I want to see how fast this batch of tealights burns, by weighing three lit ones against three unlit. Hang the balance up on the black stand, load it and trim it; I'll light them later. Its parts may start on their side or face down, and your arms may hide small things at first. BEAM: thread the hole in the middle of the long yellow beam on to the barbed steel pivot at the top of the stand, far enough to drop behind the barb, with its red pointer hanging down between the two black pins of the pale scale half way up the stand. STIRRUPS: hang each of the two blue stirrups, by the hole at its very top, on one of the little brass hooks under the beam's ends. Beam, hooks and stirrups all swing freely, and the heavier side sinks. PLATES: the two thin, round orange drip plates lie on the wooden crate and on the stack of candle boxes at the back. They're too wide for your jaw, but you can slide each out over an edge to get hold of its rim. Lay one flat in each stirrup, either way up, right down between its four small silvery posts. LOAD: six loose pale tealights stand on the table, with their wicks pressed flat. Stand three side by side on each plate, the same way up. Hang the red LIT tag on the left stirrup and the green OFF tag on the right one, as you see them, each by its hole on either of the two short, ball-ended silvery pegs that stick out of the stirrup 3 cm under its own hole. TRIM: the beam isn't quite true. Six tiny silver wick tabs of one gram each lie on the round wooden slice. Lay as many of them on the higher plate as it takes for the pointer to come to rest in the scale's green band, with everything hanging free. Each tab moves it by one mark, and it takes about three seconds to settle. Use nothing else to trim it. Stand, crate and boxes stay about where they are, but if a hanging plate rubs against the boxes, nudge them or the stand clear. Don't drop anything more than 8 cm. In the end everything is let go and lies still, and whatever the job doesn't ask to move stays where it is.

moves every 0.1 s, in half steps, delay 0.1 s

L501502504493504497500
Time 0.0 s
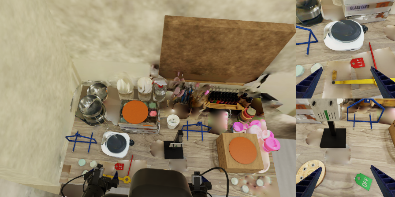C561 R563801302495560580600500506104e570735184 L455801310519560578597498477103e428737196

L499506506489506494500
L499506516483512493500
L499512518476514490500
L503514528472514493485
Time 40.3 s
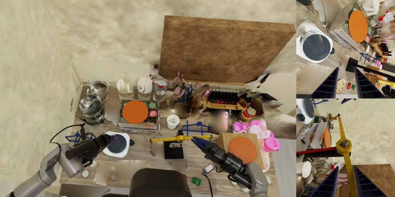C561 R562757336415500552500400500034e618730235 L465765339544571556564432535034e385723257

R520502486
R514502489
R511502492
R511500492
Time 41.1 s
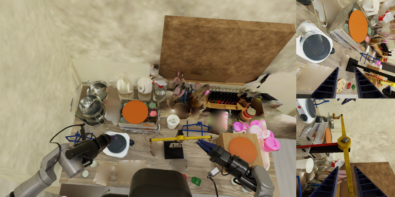C561 R567757333415500552500400500034e619728233 L465765339544571556564432535034e385723257

R504500497
hold
hold
hold
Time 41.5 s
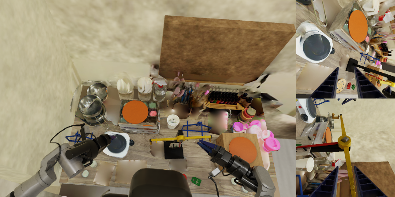C561 R567757332415500552500400500034e619728233 L465765339544571556564432535034e385722257

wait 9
R507500483 L486500502494496501500
R514500465 L475500506489490504500
R521502446 L460498515483482509500
R526500437 L454496516479480510500
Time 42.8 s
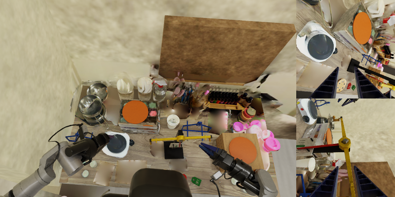C561 R570757326415500552500400500034e619726229 L461765340538576552563437546034e385720260

R518502454 L468498514487486506500
R515502467 L474502515485484509500
R513498467 L474510513477478510500
R509500480 L473510519480474512500
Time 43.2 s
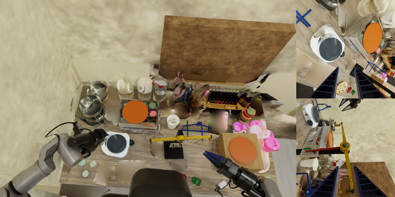C561 R574757317415500552500400500034e620723223 L454766343527585546559448562034e386717268

R501500494 L473516517480474514500
L470522515478474514500
L469524518480472514500
L463530519480472516500
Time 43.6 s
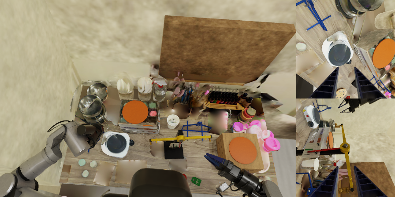C561 R574757317415500552500400500034e620723222 L447771345509593535548465580034e391717280

L460534517480472516500
L454542516482472515500
L450548515483472517500
L467532508488482510500e510486523
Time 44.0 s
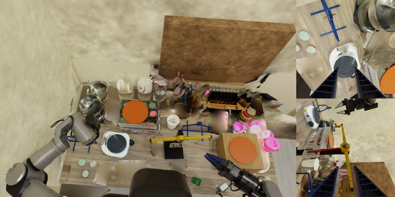C561 R574757317415500552500400500034e620723222 L438779348492597523534481592034e396718287

L469532507489484508500e508482521
L457538511488480512500
L465538508490482512500
L469528509492484510500
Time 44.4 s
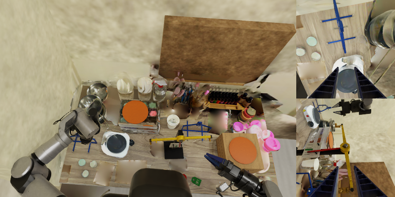C561 R574757317415500552500400500034e620723222 L432786350483598514523490597034e399718291

L471524507491486508500e511490518
L475520506493486505500e509484517
L477516506495490505500
L483514505497492505500
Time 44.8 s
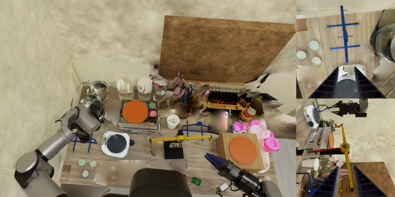C561 R574757317415500552500400500034e620723222 L426791351478597507514496599034e402717294

L490508504498496502500
L492504503498496502500
L492506503496494503500e504484510
L492508501496494503500e504482511
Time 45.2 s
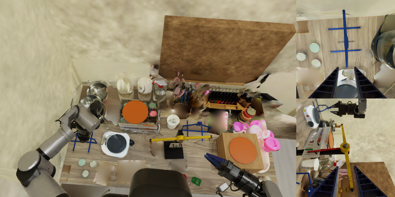C561 R574757317415500552500400500034e620723222 L425793352477597504511499599034e403717296

L487506504
L489506504498496502500
L492504501
hold
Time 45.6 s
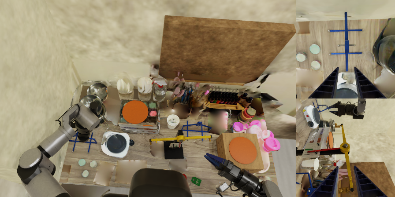C561 R574757317415500552500400500034e620723222 L423794352475597502508500600034e403716297

hold
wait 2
L494516501
L492534501
L492542499
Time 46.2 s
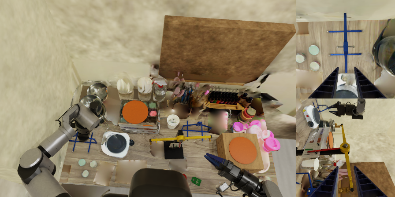C561 R574757317415500552500400500034e620723222 L422797353475597503509499600034e404717297

L490542500
L492530499
L493522497
L498510500500500500466
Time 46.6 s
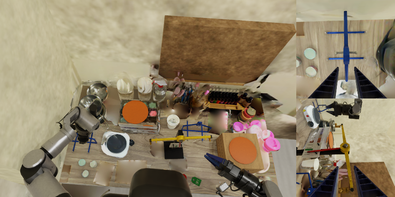C561 R574757317415500552500400500034e620723222 L420803353475597503508500600034e405719296

L500504498498500500466
L500502500500500500479
L500502500500500500495
L500484500500500500495
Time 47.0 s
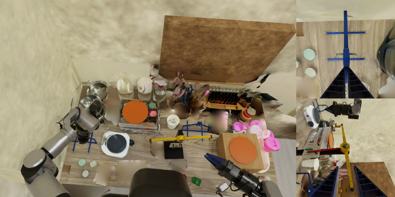C561 R574757317415500552500400500034e620723222 L420804353475597502508500600007e405719296

L500468500500500500495
L500460502
L503462504
L502478502
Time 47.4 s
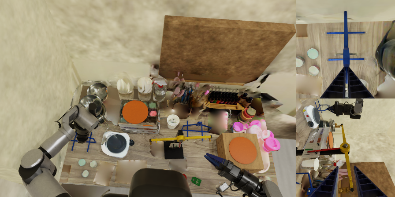C561 R574757317415500552500400500034e620723222 L420798352474597502509501600007e404717296

L502490502
hold
hold
hold
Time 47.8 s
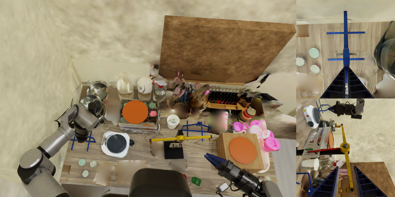C561 R574757317415500552500400500034e620723222 L420797352474597502509500600007e403716296

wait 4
L505492493500508500495
L507484484500516502495
L512476474498528502495
L516470465498536502495
L518468462498538502495
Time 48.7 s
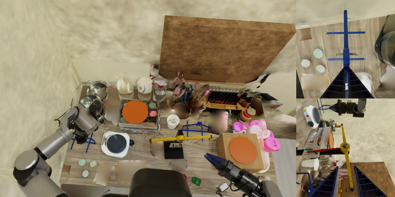C561 R574757317415500552500400500034e620723222 L422792348474596506526501597007e399713294

L522470462500540502495
L522472466500540500495
L524474465500540498495e476462480
L525478467502538498495e478462479
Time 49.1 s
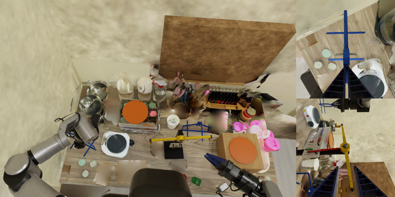C561 R574757317415500552500400500034e620723222 L427785341477596513552501585007e394707289

L524480465502540498495
L527482469502540498495
L528484473502538498495
L533490480500538498495
